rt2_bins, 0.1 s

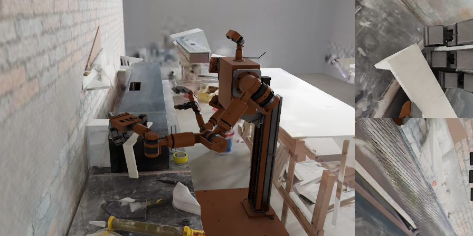R 332 -434 245, 92 -2 -39, 2 100 0, 114, tips -129 -30 147, -226 -162 111, -204 -195 108, -176 -221 95. L 642 241 259, -21 -1 -98, 96 -19 -21, 30, tips -134 57 131, -149 119 119, -107 130 122, -73 143 109. Camera 565 1836 960, -10 -93 -34, -99 11 0

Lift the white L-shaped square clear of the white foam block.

0 128 128 128 128 128 128 0 128 128 128 128 128 128 128 128 128 128 128 128 120 144 123 121 124 123 194 128 128 128 128 128 128 128 128 128 128 128 128
